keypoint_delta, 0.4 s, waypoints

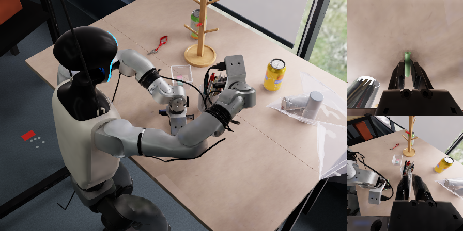R 152 824 816, -16 50 85, 98 2 18, 8. L 10 1055 824, -1 100 4, -100 -1 -8, 11. Camera 1069, 0 77 64, 100 0 0

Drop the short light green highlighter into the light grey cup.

R492499523513474516497475512 L492460526524500479501498480
